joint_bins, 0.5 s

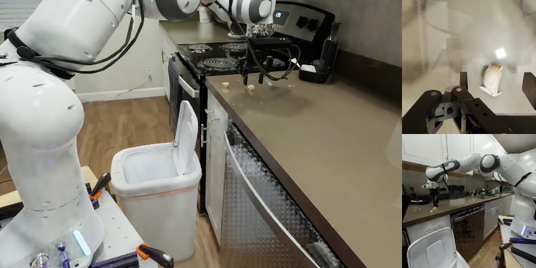R joints 9 47 2 -62 -1 110 -54, 753 149 33, 0 1 -100, -91 41 0, 61. Camera -26 -489 359, 55 68 -49, 78 -63 0

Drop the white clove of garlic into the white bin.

128 129 128 125 127 132 130 50
